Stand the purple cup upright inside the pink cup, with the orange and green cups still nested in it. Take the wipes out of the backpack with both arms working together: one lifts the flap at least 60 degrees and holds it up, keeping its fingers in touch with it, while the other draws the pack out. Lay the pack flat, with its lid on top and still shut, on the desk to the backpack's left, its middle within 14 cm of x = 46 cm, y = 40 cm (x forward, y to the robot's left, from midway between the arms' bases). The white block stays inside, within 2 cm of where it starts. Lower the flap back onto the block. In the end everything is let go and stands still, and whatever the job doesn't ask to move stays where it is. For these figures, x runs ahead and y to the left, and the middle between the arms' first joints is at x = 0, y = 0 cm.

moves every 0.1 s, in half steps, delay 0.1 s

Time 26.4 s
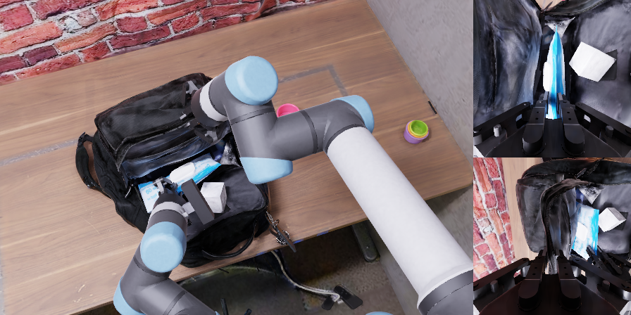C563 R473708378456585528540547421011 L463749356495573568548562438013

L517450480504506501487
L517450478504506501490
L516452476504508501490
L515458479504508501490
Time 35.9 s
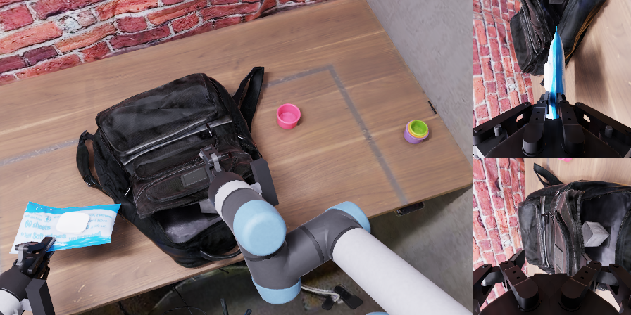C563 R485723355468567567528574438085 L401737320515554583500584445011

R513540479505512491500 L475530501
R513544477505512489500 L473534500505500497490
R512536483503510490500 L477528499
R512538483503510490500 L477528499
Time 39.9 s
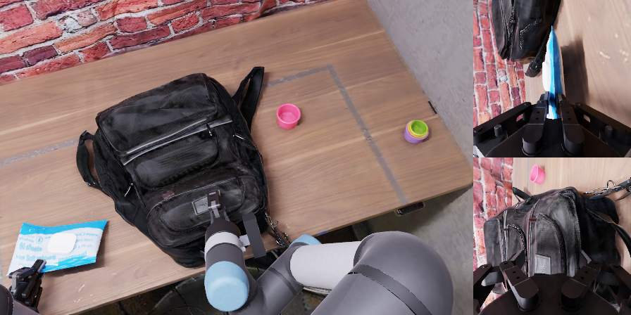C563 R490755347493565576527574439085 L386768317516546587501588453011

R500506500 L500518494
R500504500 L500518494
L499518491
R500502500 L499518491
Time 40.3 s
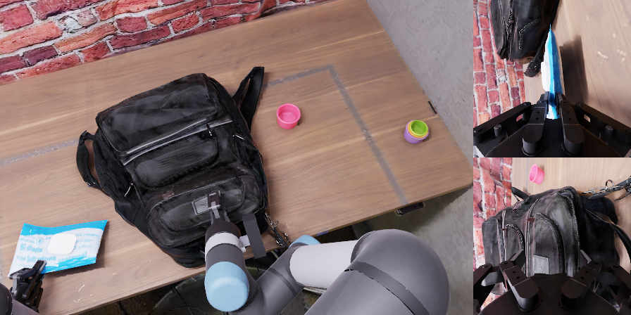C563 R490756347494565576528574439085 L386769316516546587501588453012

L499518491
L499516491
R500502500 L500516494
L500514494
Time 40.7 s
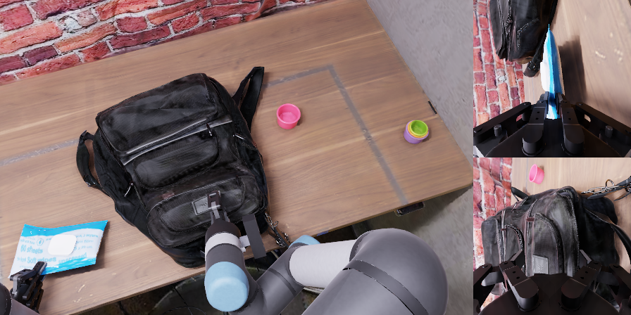C563 R490756347494565576528574439085 L385770316516546587501588453012

L499512496
L499512496
L499510496
L499510496
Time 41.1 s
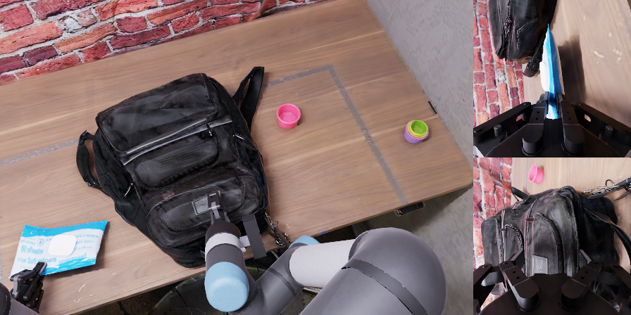C563 R490757347494565576528574439085 L385771316516546587501588453012

L499510496
L499510496
L499510496
L499510496
L499510496
L499508496
L499508496
L499508496
R502500494 L500514492498498499523
R502500486 L499520489498498499523
R503496484 L498532485498498499523
R501492482 L498542480496498499522
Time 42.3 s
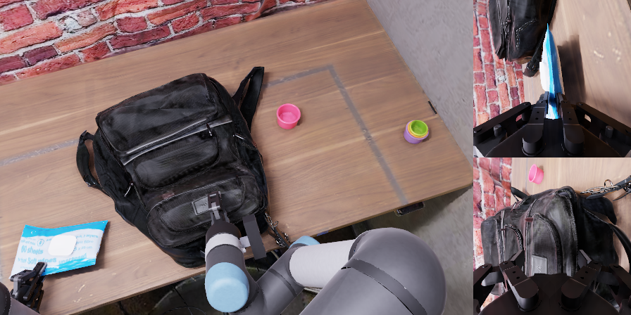C563 R490757346494565576528574439085 L385771316515546587501588453015

R501488482 L496548478497498497518
R501486482 L496548478
R503480478 L494536471
R502476473 L495524463
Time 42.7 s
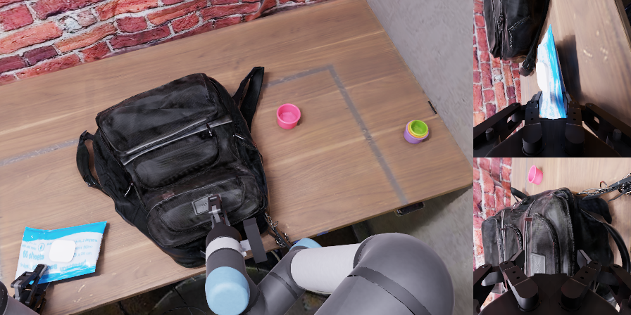C563 R490756344494565576528574439085 L385776314515547587502588452035

R502474473 L493514462
R504470472 L493504460
R506466473 L495496461
R509462471 L495492461
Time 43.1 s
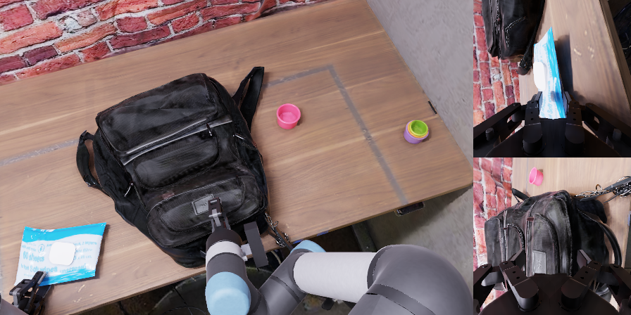C563 R491753341494565576528574439085 L384778310515547587502588452035

R510462474 L495488463
R512460481 L497478468
R515460486 L498470472
R517458493 L499462477
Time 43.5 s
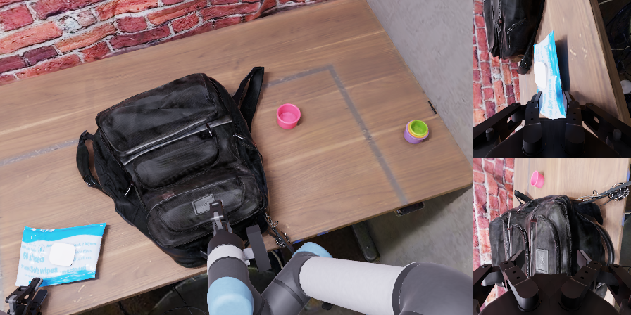C563 R492749338494565576528574439085 L383776306515547587502588452035

R518456495 L498458479
R520456498 L498454480
R517464499 L499462483
R518464503 L500462487
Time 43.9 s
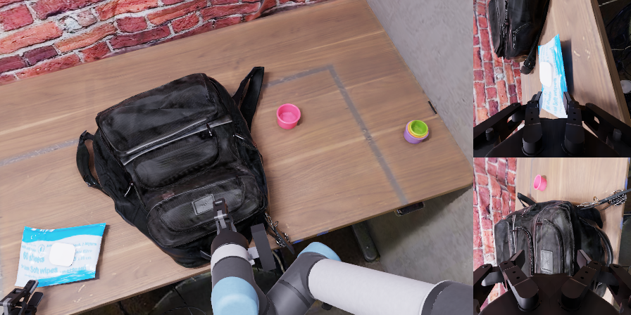C563 R494744338494565576528574439085 L383771304515547587502588452035

R521464506 L500462492
R522462509 L502458494
R526458512 L502456494
R526458512 L502454494
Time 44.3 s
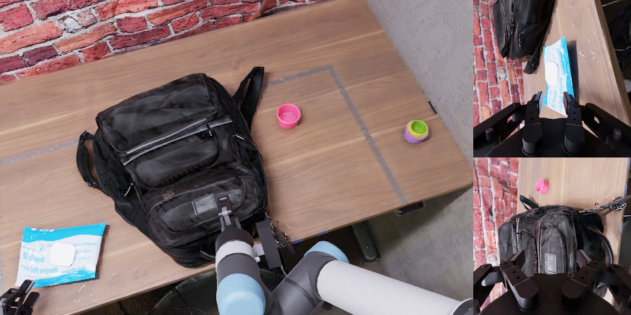C563 R496740338494565576528574439085 L383767303515547587502588452035

R520464510 L502464494
R514474509 L501474496
R506482506 L501486496
R503488503 L501492496
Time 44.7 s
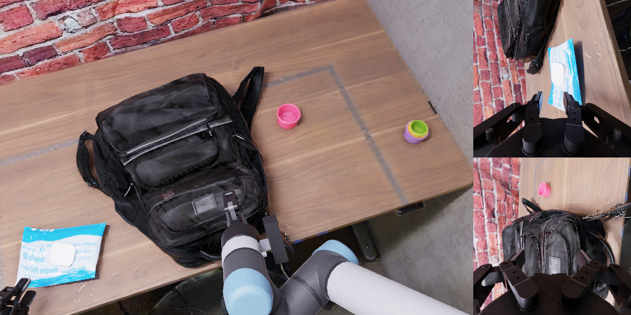C563 R499736339494565576528574439085 L383762303515547587502588452035

R501492503 L501498496
R499494502 L501500496
R499494502 L501500496
R499496502
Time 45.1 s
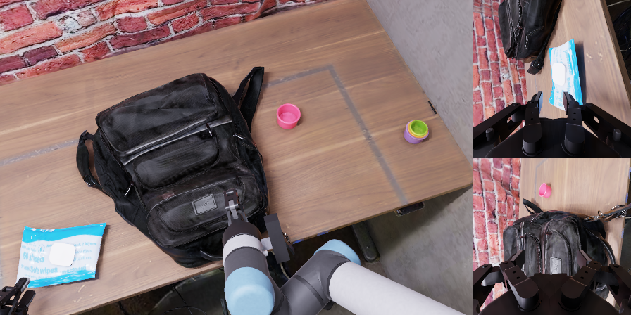C563 R499735339494565576528574439085 L383761303515547587502588452035

hold
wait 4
R500502506499500497500
R504506526496502492500
R512512556490502484500
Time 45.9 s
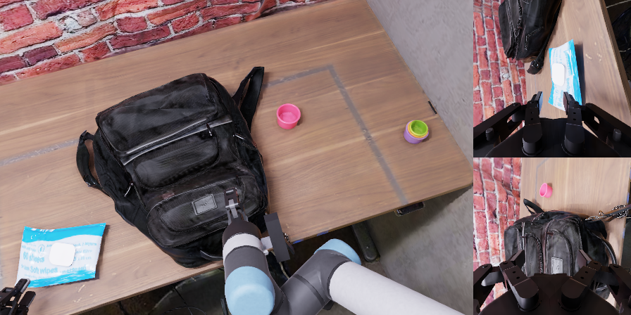C563 R499735340494565576528574439085 L383761302515547587503588452035

R523518595484502476500
R540528634475502467500
R564536673466502460500
R594544703457502457500
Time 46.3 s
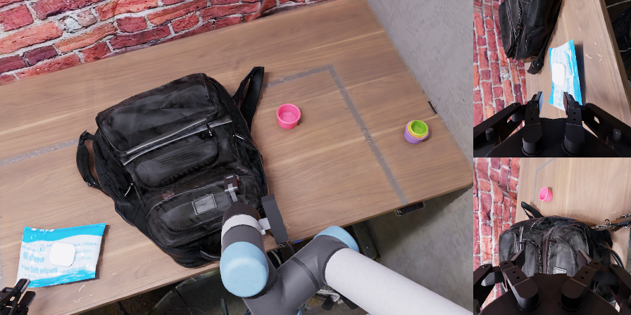C563 R502737350500569572534568435085 L383761302515547587503588452035

R631554727448502457500
R614544680458502468500
R646552685453500471500
R683558688446498477500
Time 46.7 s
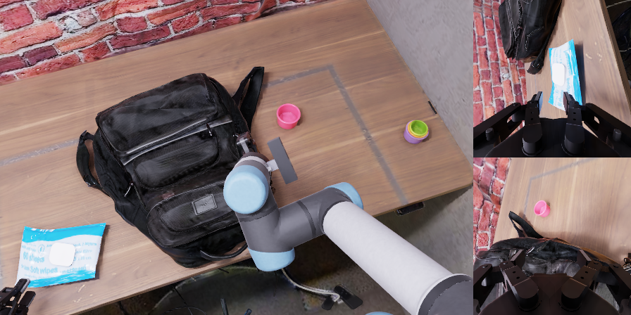C563 R514742374514580558543548424085 L383761302515547587503588452035

R653548648457498484500
R694556656449498488500
R734562652445496494500
R694552617457498497500
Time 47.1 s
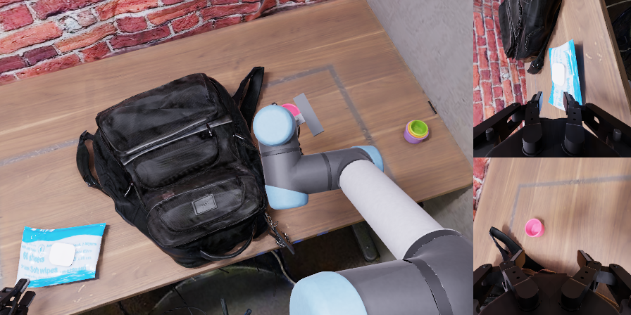C563 R533748394521588542547529416085 L383761302515547587503588452035

R735558614453496502500
R765564599453496511500
R716552573464498510500
R745558561462498515500
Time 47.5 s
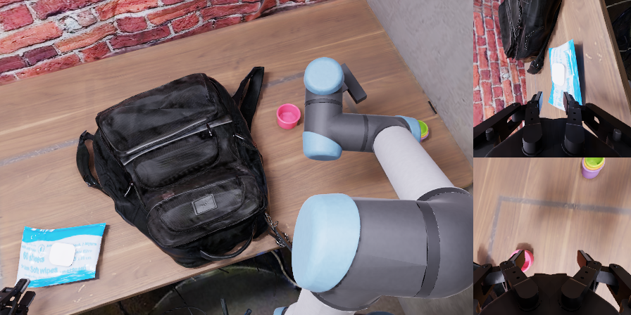C563 R561754409520595524548512413085 L383761302515547587503588452035

R758558544464498520500
R706548530473498519500
R719550517475498521500
R715548504478498525500
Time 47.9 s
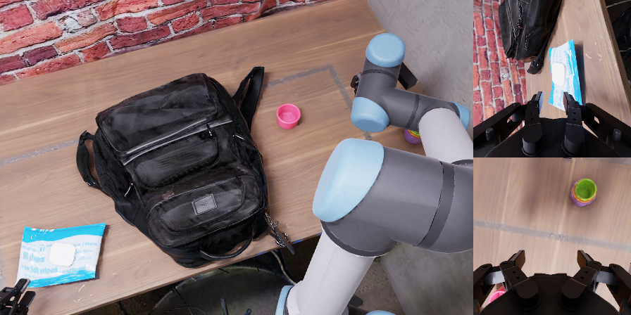C563 R586759415515598511548503412085 L383761302515547587503588452035

R709546494480498523500
R689542485485498522500
R647534485488500517500
R596524486494500513500
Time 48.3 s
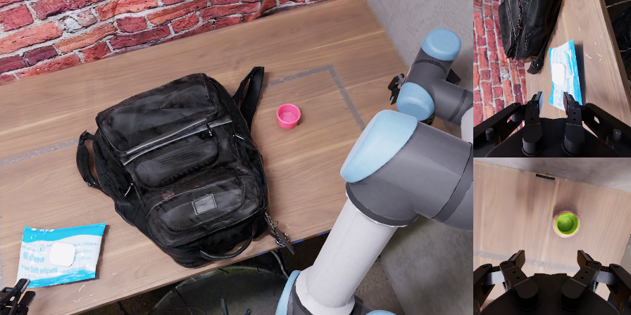C563 R613765416504600502549500413085 L383761302515547587503588452035

R555516490496500507500
R529510494
R513508498
R504506499
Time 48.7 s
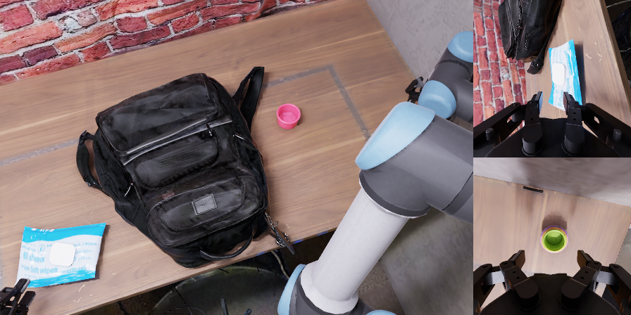C563 R623767414501600500549500413085 L383761302515547587503588452035

R503506499
R501504498
hold
hold
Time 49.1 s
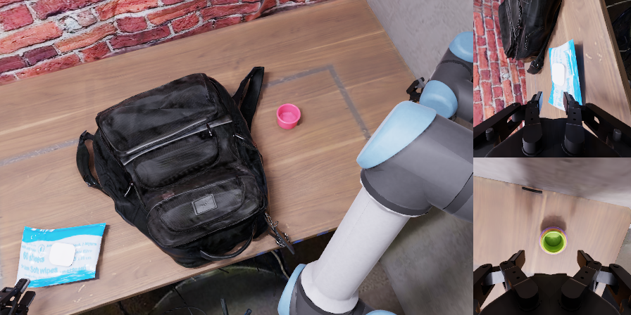C563 R623767414500600500549500413085 L383761302515547587503588452035

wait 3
R504528501
R514578502
R518604501
R516592501
R511568499
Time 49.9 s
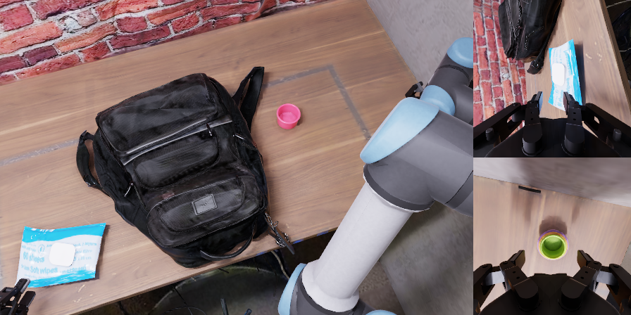C563 R624774415500600500549500413085 L383761302515547587503588452035

R505540497
R503522499
R501512498
R501506498
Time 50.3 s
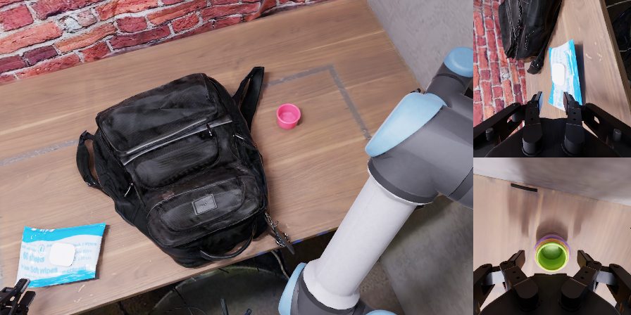C563 R625780415500600500549500413085 L383761302515547587503588452035

hold
hold
hold
hold
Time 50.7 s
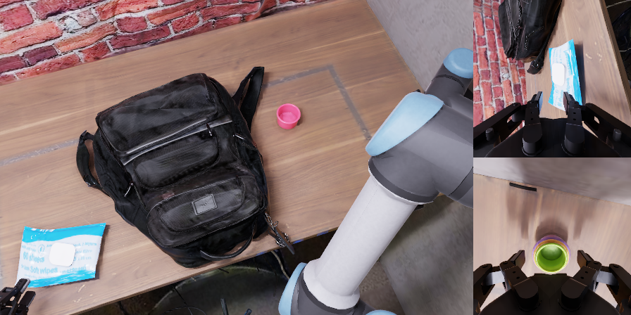C563 R625781414500600500549500413085 L383761302515547587503588452035

hold
R500498500500500500460
R500498500500500500460
R500498500500500500460
hold
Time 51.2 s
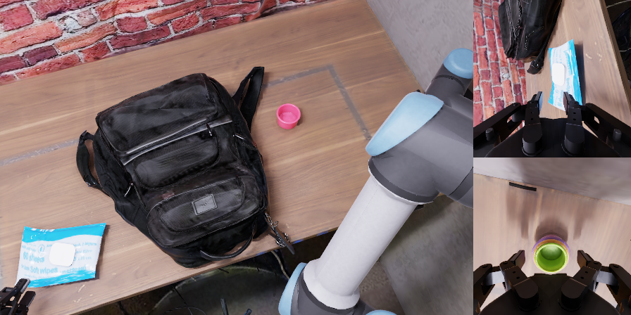C563 R625781414500600500549500413079 L383761302515547587503588452035

R500498500500500500460
R500498500500500500460
R500498500500500500460
R500498500500500500460
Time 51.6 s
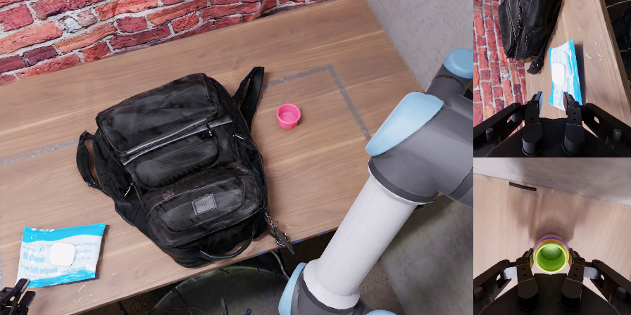C563 R625781414500600500549500413053 L383761302515547587503588452035

R500498500500500500460
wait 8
R499488502
R499476502
R499464502
R500456500
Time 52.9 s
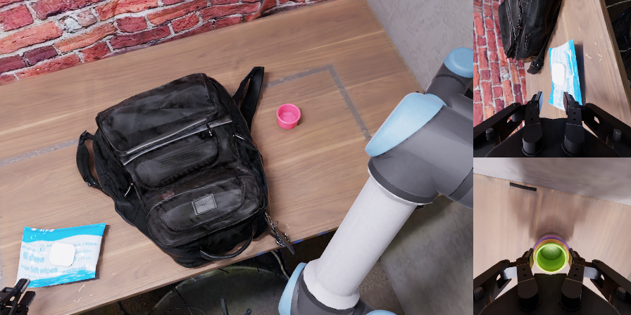C563 R625780414500600500549500413053 L383761302515547587503588452035

R500458500
R496458501
R491458501
R489456503
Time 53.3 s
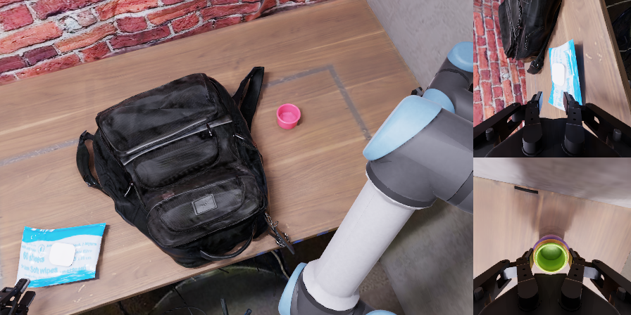C563 R625775414500600500549500413053 L383761302515547587503588452035

R484454504
R482456503
R486466504
R489478503
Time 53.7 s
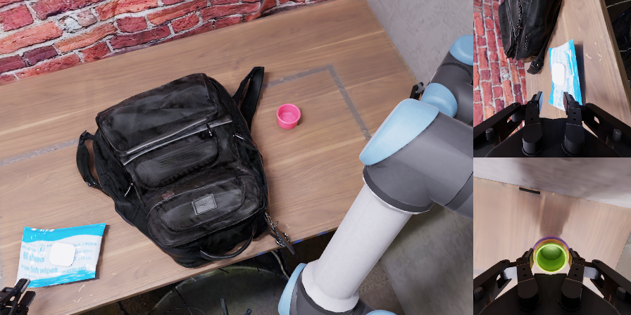C563 R624769414500600500549500413053 L383761302515547587503588452035

R493488502
R495494503
R495496503
R495498503
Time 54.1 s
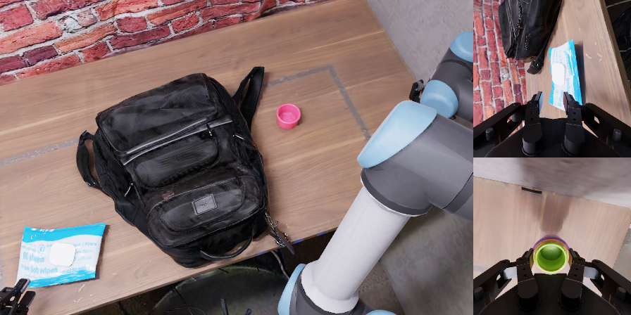C563 R623767414500600500549500413053 L383761302515547587503588452035

R496498501
R497500501
hold
hold
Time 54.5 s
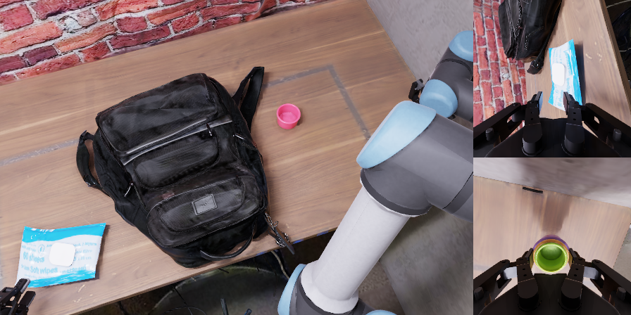C563 R623767415500600500549500413053 L383761302515547587503588452035

hold
R478502510499500502490
R418502533500500506490
R328502562498500514490
R229504584496500520490
R259504570495500517490
R197504565492500520490
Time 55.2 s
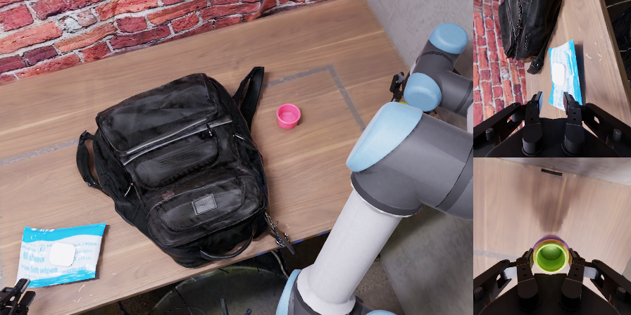C563 R606766421496600500549502413053 L383761302515547587503588452035

R269506542493500517490
R219506530488500517490
R285506517490500514490
R245504505487500515490
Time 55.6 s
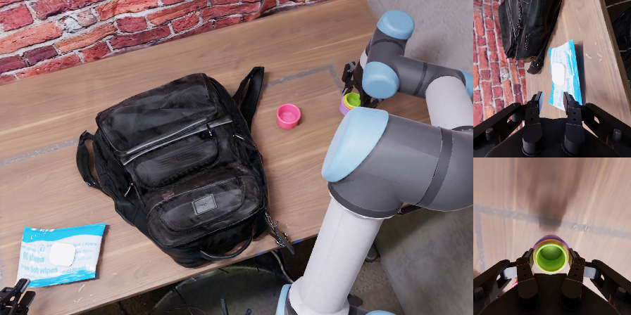C563 R574766428489599497549503413053 L383761302515547587503588452035

R242504494485500514490
R294504489488500511490
R331504485489500507490
R393506488492500504490
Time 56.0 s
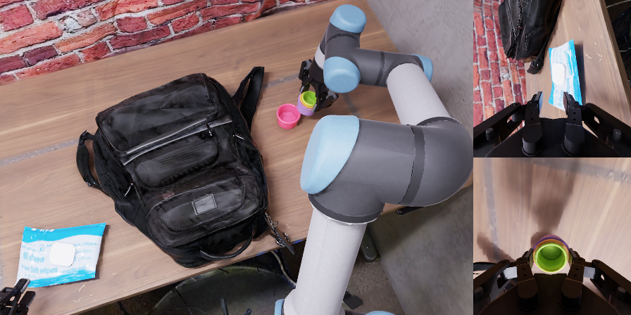C563 R546766428483598492549501413053 L383761302515547587503588452035

R436506491
R466508494
R484508497
R492508498
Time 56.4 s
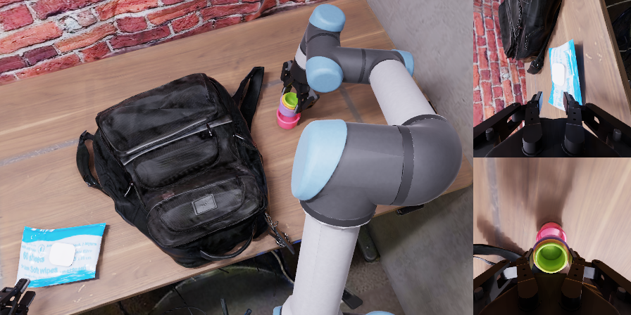C563 R536766427482598490549500413053 L383761302515547587503588452035

R496508499
R500506500
hold
hold
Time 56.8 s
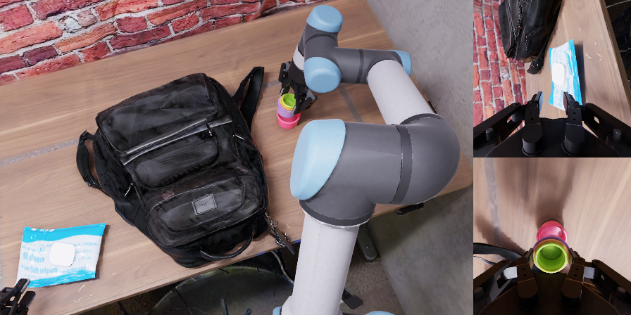C563 R535766427482598490549500413053 L383761302515547587503588452035

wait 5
R506506502
R508512502
R510518503
R510520503
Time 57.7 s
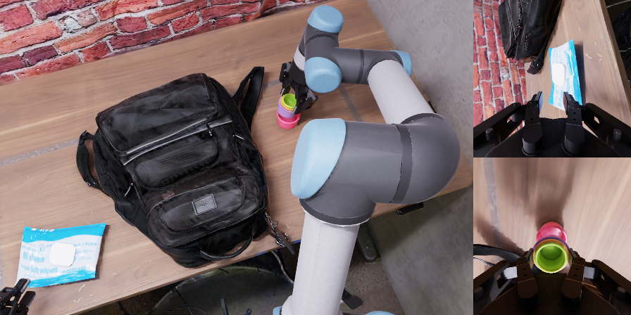C563 R535767427482598490549500413053 L383761302515547587503588452035

R506524500
R504526499
R503522499
R504520499501500496490
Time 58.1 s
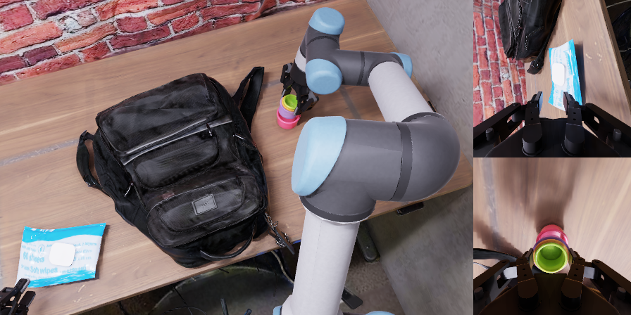C563 R536769428482598490549500413053 L383761302515547587503588452035

R506520500504500495490
R506516500504500495490
R503516499505500489490
R499516497507500483490
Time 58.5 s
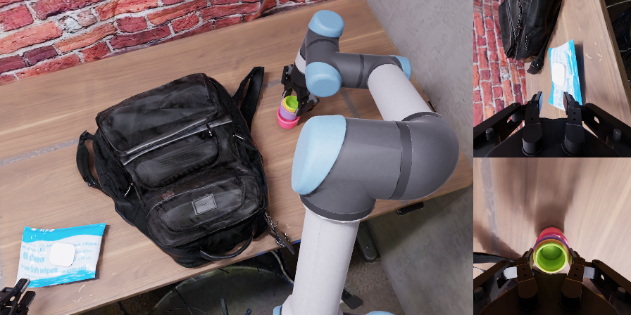C563 R537771428483598491548500413053 L383761302515547587503588452035

R497514495507500483490
R495514494507500483490
R495512494507500485490
R493510496508500488490
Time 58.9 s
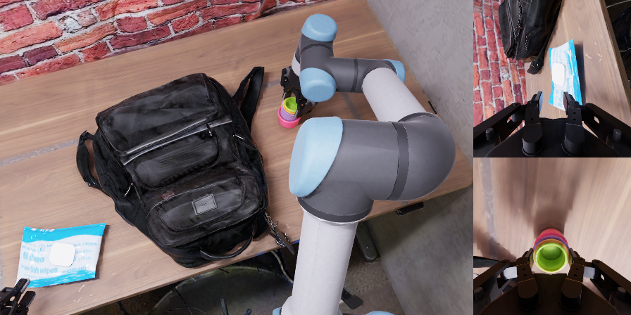C563 R537773428490599494548500413053 L383761302515547587503588452035

R493508496507500490490
R493508496507500492490
R493506496505500491490
R495504496504500493490
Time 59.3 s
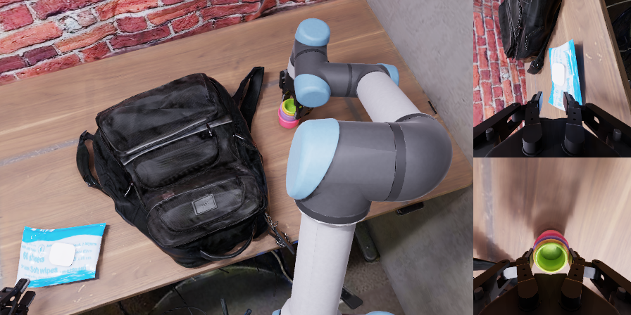C563 R537774428494600497548500412053 L383761302515547587503588452035

R495504496504500495490
R495504496504500495490
R495504496
R495504496504500495490
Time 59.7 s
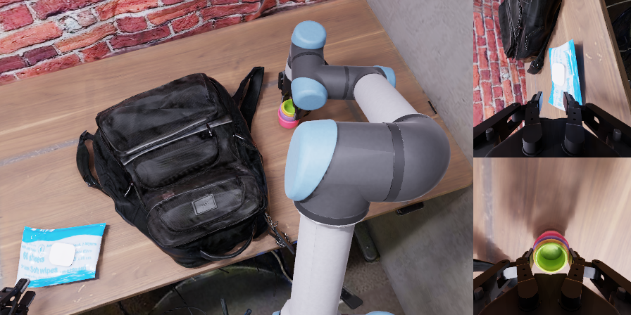C563 R537775428496600498548500412053 L383761302515547587503588452035

R495506496
R495506496
R495508496501498496490
R495508496
